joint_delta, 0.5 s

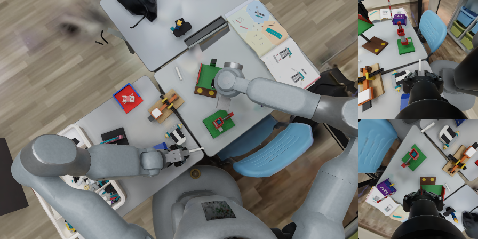R joints 38 58 -82 94 -13 6 -69, 533 -120 147, 24 -8 -97, 31 95 0, 5. L joints 133 55 -54 -126 -75 7 -11, 266 46 51, 8 -49 -87, -99 -16 0, 26. Camera 257 85 1165, 14 -2 -99, -10 -100 0

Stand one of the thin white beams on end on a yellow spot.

R515503484501512499509495 L500500500500500499500501
